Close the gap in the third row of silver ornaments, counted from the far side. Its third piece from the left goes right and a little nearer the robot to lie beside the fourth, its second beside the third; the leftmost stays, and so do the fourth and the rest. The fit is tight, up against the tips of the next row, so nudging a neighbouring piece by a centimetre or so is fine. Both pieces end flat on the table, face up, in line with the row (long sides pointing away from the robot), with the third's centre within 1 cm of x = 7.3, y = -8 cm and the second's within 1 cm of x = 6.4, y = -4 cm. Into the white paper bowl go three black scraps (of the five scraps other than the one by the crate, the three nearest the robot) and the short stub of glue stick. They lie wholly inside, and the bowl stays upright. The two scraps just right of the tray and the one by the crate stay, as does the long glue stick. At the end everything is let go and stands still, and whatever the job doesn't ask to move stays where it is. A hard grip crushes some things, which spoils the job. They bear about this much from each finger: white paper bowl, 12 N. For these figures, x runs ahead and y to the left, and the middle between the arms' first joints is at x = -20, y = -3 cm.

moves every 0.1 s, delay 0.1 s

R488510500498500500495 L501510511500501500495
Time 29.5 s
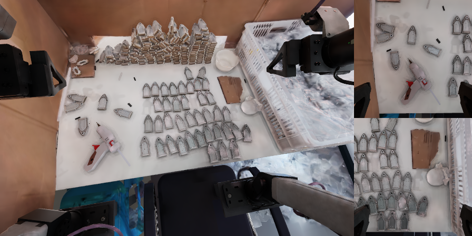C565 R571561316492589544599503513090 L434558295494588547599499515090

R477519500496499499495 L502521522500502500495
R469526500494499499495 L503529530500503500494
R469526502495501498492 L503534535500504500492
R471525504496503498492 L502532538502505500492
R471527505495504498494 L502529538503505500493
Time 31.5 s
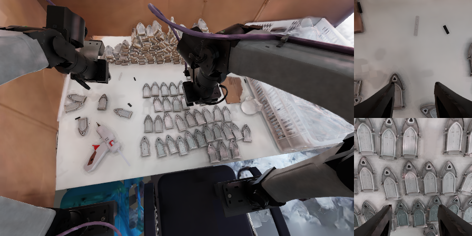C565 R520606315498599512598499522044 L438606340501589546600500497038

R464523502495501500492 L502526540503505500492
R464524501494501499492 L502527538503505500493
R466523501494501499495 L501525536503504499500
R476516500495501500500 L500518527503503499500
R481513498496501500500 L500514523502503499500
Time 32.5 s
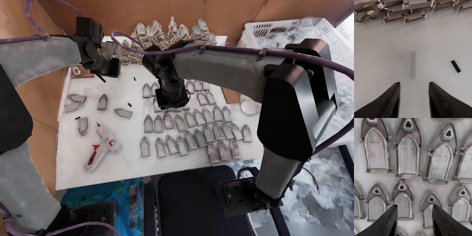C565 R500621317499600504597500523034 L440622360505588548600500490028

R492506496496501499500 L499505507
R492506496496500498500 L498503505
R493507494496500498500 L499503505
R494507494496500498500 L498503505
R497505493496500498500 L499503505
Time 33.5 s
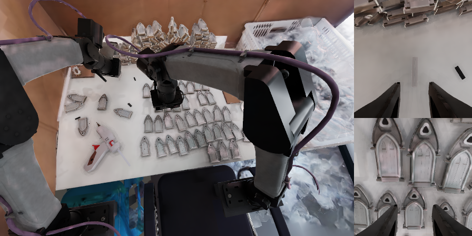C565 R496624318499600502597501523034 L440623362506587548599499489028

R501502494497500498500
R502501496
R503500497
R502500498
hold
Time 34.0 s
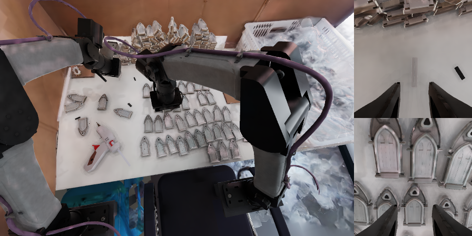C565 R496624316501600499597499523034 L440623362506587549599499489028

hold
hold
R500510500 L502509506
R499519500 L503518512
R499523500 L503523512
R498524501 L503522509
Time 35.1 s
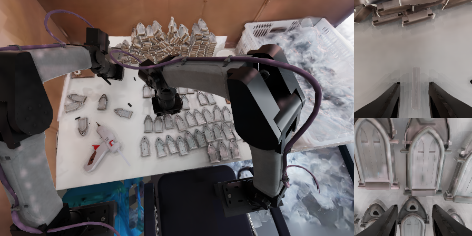C565 R497633315502600498597499523034 L440632365506588548599499489028

R497505500 L503503500
R498504501 L503503499
R498503501 L502503498
R498503501 L503503498500501501495
R498503501 L503503498499501501495
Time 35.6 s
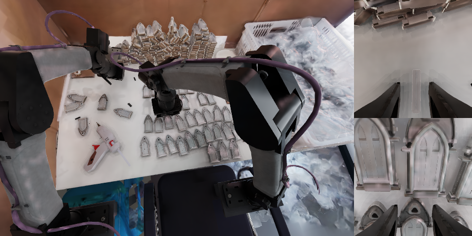C565 R497633315501600499597499523034 L440633366506587549599499489027

R499503501 L502504497499500501492
R499503500 L500504497499500501492
L500503497499500501492
L500503498499500500492
L500497499499500500493
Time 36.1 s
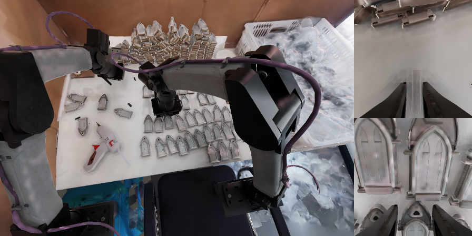C565 R496634315501600499597500523034 L440633366506587549599499489014

L500493499500500500495
L500485497500500500495
L500479495500500500495
L500477495500500500495
L500473493
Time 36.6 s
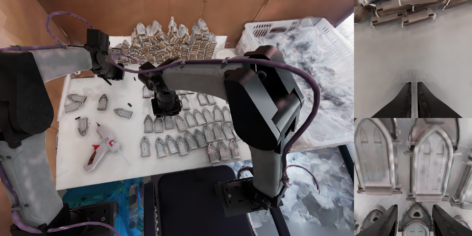C565 R496634315501600499597499523034 L440633365506587548599499489006

L499470493
L499468494501500500506
L500466496
L499465497503500500500
L500465498504500500500
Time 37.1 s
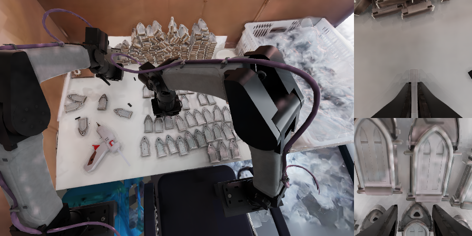C565 R496634315501600499597499523034 L440631363506589545599499489006

L500466498504500500500
L499470499504500500500
L500472500503500500500
L500475500503500500500
L500475501503500500500
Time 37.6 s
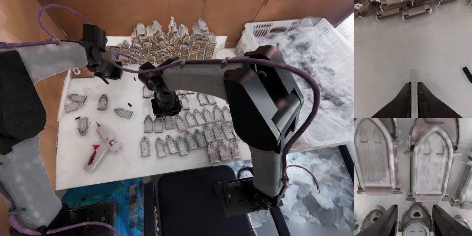C565 R496634315501600499597499523034 L440629362506589545599499489006

L500474502504500500500
L500474502504500500500
L500476503504500500500
L500483503503500500500
L500493501
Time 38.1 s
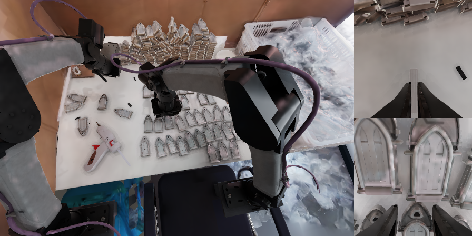C565 R496634315501600499597499523034 L440622362506587548599499489006

hold
L500502501
L500502501
L500501502
L500501502
L500501502
L500502501
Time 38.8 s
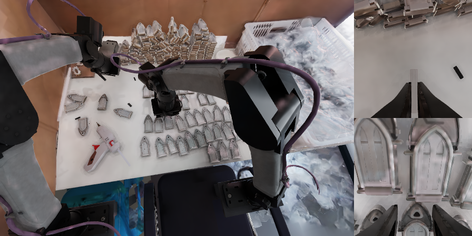C565 R496634315501600499597499523034 L440622362506588548599499489006

L500502501
L500503501
L500502501
L500503500
L500504500
L500504500
R501499500500500500495 L498504487500492500500
R501499500500500500495 L496503475500484500500
R501499500500500500492 L495503463500477500500
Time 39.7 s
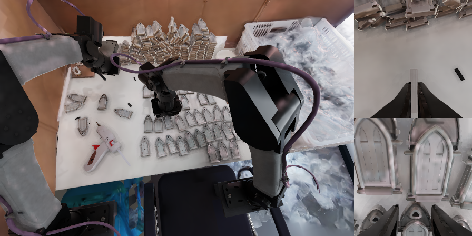C565 R496634315501600499597499523030 L439625359503588547600500494006

R500499500500500500492 L495490462502473499500
R500499500500500500492 L493480469506471499500
R500499500500500500495 L490479470507470499500
R503499496500499500495 L489489472506471500500
R506499492500498500506 L490498473504472500500
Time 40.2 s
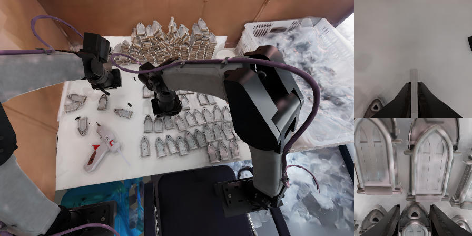C565 R496634315501600499597499523029 L438624344488589545597501523006

R506499492 L492500482503479500500
R507499490499497499500 L493504488503486500500
R506499490500496500500 L493504492504491500500
R508499489500496499500 L494507493503494500500
R506499490499496499500 L496504494502496500500
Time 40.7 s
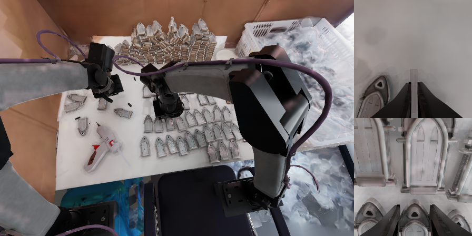C565 R498634313500600499597500523029 L437628340481588543593501537006

R504499493500496499500 L497503497502497500500
R504499493500496500500 L497505496502497500500
R505499492500496500500 L497509494
R505499491500496499500 L497512493
R505499492500496499500 L497513494
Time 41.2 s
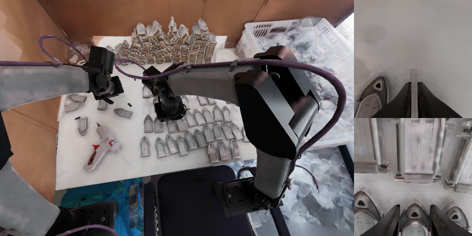C565 R499634311500600499597500525029 L437629340481587546592500538006

R505499492500496499500 L497514494
R504499494500496499500 L496514493
R503499495500497499500 L496514491497498501500
R502499496500497499500 L496512491497498501500
R502499496 L496511491497498501500
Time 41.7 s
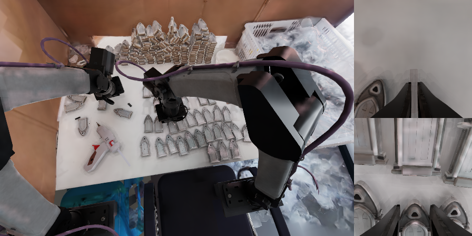C565 R500634310500600499597500526029 L437629341482586547592499538006

R502499496 L496511491497498501500
R502499497 L496511490497498501500
R502499498 L497510491497498501500
R501499500 L497507494
R501499500 L499502498
hold
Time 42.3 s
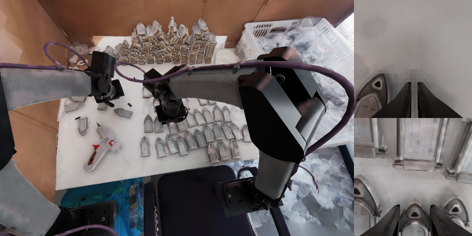C565 R500634309501600499596499528029 L436632339480587545592500540006

hold
hold
hold
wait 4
R501498500500500500514 L500500499500500500516
R501498501500500500506 L500499500500500500516
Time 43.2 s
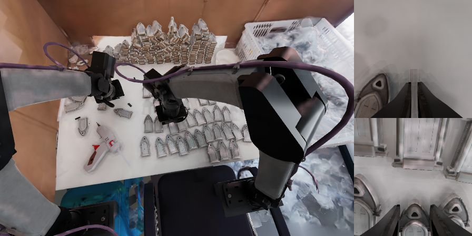C565 R501634308502600499596499529033 L436632339480587544592501540010

R499498502 L500499500500500500511
R497498503
R496494504 L500494501
R496490504 L501489501
R496480504 L502479496
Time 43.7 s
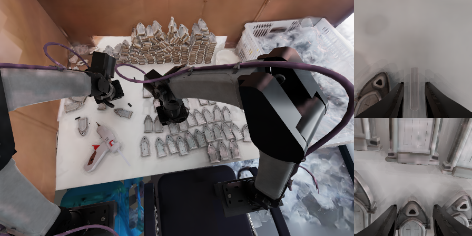C565 R502634308503600498596498529035 L436633338480588544592501540021

R495471504 L503468493
R487466508502503503500 L500464492501505500500
R479465510502506504500 L495465490499510501500
R469476512502511503500 L488477487494516502500
R463489510500516502500 L485488484490521503500
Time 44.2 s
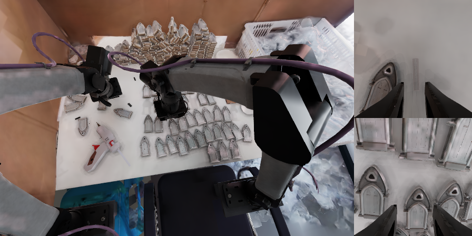C565 R499625310502600499596499527035 L437625335481588543593503536021

R467502507499516500500 L481493482488524503500
R475511504497516498500 L482492483488527502500
R488511500497512498500 L484490483488528502500
R493506501498509499500 L485488484488529501500
R496504501499506500500 L486487486489529501500
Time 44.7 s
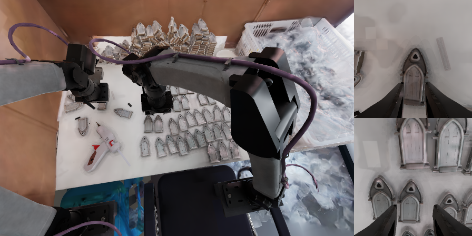C565 R489623312501600500599499514035 L428626328486594531599512510021

R495504502499504500500 L486484490490529501500
R494504503 L486483491491529501500
R494504503 L486484490491529501500
R495505502 L485487488490529501500
R497505501 L485488487489529501500
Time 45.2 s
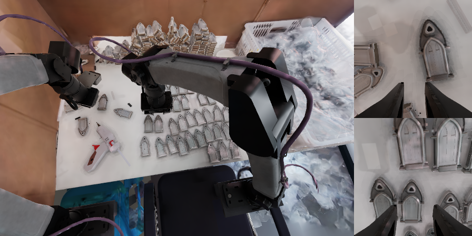C565 R488623313502600500599498510035 L421624322489598519596515477021

R497503500 L485490488489528500500
R498500500 L485493487488528500500
R498499500 L485497486487528500500
R498499501 L484501484486528500500
R498499501 L483503482486527501500
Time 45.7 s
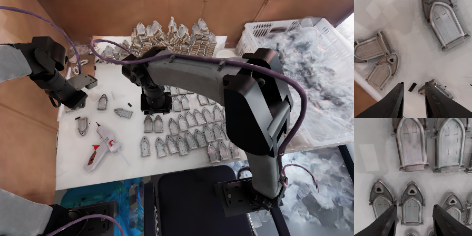C565 R488625312502600499600498509035 L414621318490599509584514447021

L482503483487525501500
L486502487490520501500
L488501490491518500500
L489501492492516500500
L489501493493514500500
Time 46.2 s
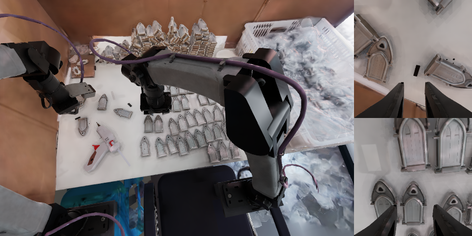C565 R488624313501600499600499509035 L409623312488599498567507426021

L489502493493512500500
L492501494494510499500
L492501495495509499500
L492501495495509499500
L492501495495509499500
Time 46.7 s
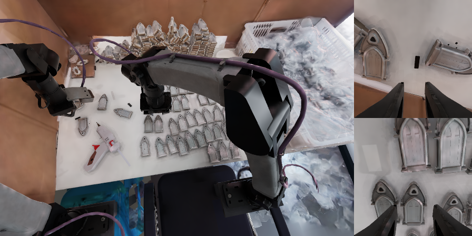C565 R488624313501600499600499509035 L405624310485599494556503417021

L494501495495506499500
L496500497497504499500
L498499498498502498500
L499498499498501498500
L499498499
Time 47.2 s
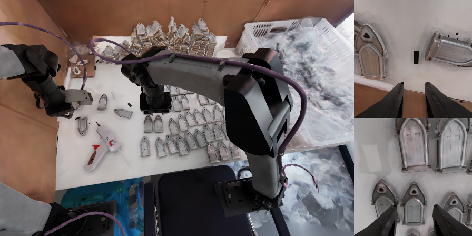C565 R488624313501600499600499509035 L404625309484598492551501414021

L499498499
hold
L500500498
hold
hold
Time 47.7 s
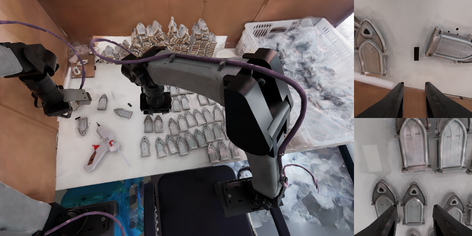C565 R488624313501600499600499509035 L403624309484598490551500414021

hold
hold
hold
hold
hold
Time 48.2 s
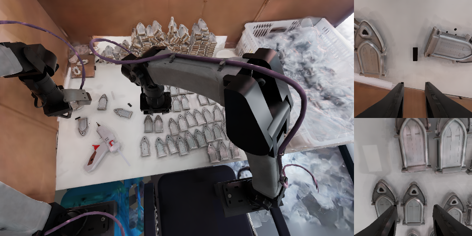C565 R488624313501600499600499509035 L403624309485598490551499414021

hold
hold
R500510500 L497511499
R500519500 L493521497
R501524499 L493525496
R502525498 L496526495
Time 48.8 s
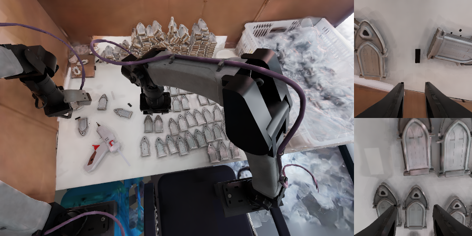C565 R487626313500600500600500509035 L402627309485598490551499414021

R501521498 L500520499
R500518498 L502515502
R501513497 L505510502
R501511495 L508508502
R501508495 L510507501
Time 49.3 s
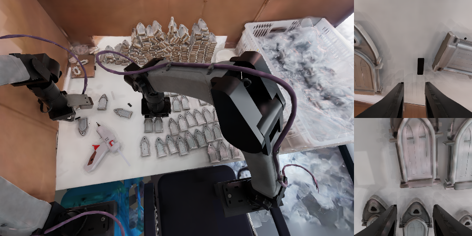C565 R487633313501600500600499510035 L401632309485598490552500414021

R502506496 L512506502
R503505497 L510507501
R504504497 L506507500
R504504497 L503507500
R504504497 L502508499
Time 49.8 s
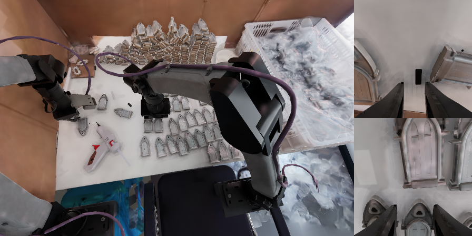C565 R487633312500600500599500510035 L403634310485598490551499414021

R504503498 L502507499
R502502498 L503506498
L503505497
L503505497
L503505497
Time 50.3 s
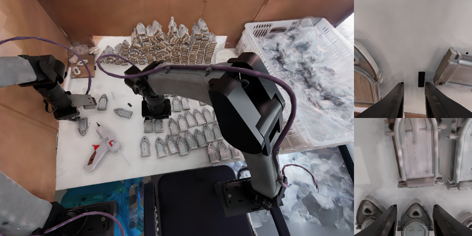C565 R487634312501600499600499510035 L403634310485598491551500414021

L504505497
L503506497500499500495
L502506496500500500495
L502506497500500500492
L502506497500500500493
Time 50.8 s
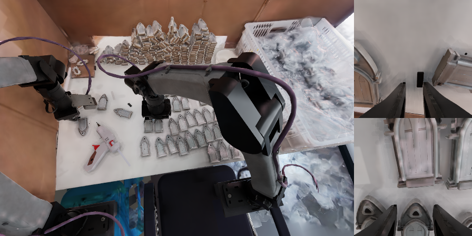C565 R487634312501600499600499509035 L403634310485598491551500414016

L502506498500500500494
L501506498499500500495
L501501498499500499495
L500497498500500499495
L500489499
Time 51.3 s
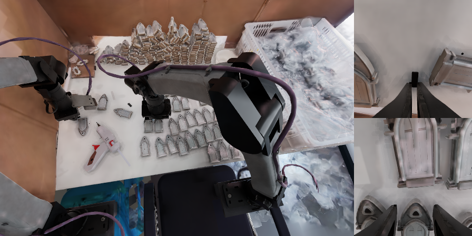C565 R487634312501600499600499509035 L404634309485598490551499414005

L500483499
L501481500
L501477500500501500506
L499473502
L498471505
L498471505503500501500
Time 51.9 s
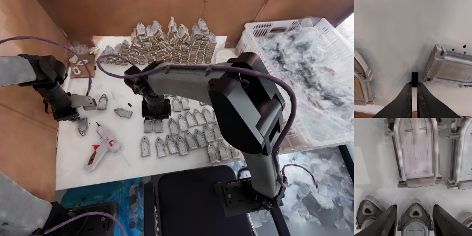C565 R487634311501600499600499509035 L404633308486598487551496414005

L498470505504501501500
L498470504504501501500
L498470504504501501500
L498473505504501501500
L498477505504501501500
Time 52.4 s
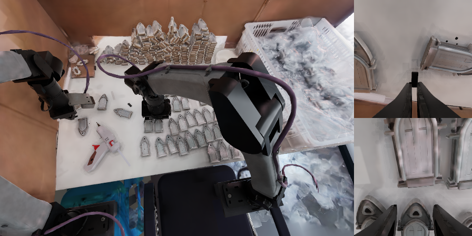C565 R487634311501600499600499509035 L404629308486598487551496414005

L498479504504501501500
L498480505504501501500
L498480505504501501500
L498480505504500501500
L498483505503500501500
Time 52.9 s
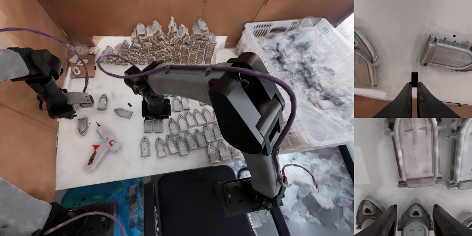C565 R487634311501600499600499509035 L404627308486598488551497414005

L498489503
L499497500
L499502498
L499502498
L499502499
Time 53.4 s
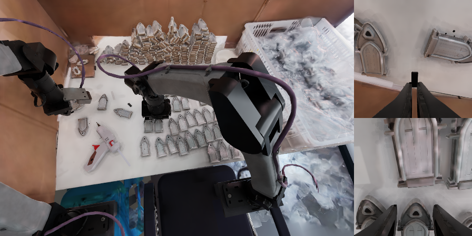C565 R487634311501600499600499509035 L404623309485598491551499414005

L499502500
L499502500
L499502500
L499502500
L499502500
L499502500
hold
R501500500500500500495 L514502501500508500500
R501500500500500500495 L529501502500516500500
R500500500500500500492 L541501502500522500500
R499499501500500500492 L549499502501526500500
R499499501500500500492 L547496503502526500500
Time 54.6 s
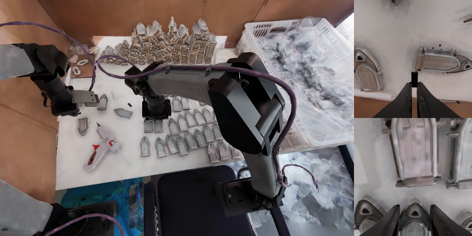C565 R488634311502600499600499510029 L414625309484598491535497406004

R499499501500500500495 L544494504503525500500
R499499501500500500495 L529495503503517500500
R502499497500496500506 L526500502502517500500
R504498494500494501500 L524503501502517500500
R505499494500494500500 L520503500502514500500
